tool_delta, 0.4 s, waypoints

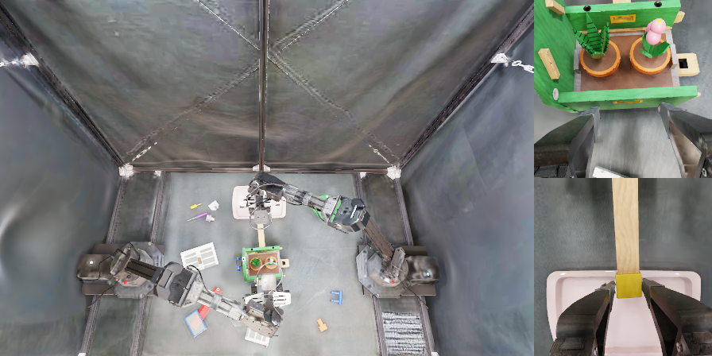R -1 1172 413, 1 97 -23, -100 0 -6, 25. L 24 1181 157, -6 71 70, 100 0 9, 59. Camera 1243, 2 90 44, 100 -3 0

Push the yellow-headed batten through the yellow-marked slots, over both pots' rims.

R567498518500500500475 L500500500500500500501
